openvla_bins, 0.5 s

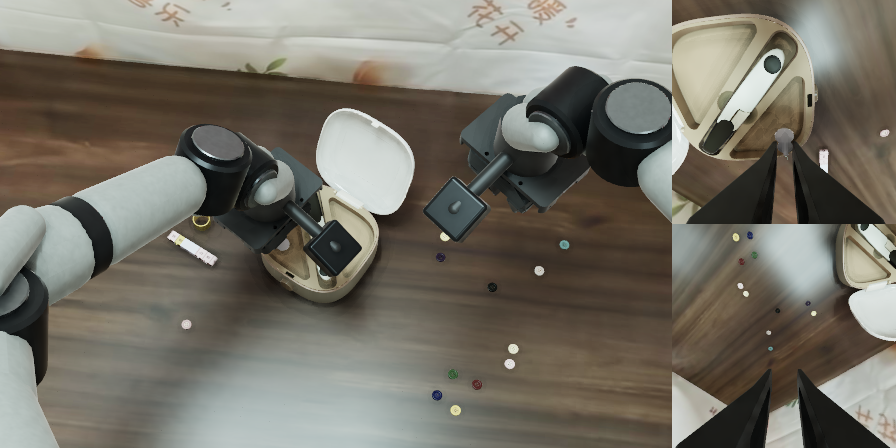R 167 -29 1020, 0 42 91, -69 -66 31, 22. L -69 10 1160, 1 42 91, -65 69 -31, 13. Camera 1118, 0 -42 -91

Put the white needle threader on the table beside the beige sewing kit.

128 128 128 128 128 128 63 100 114 169 129 113 99 36
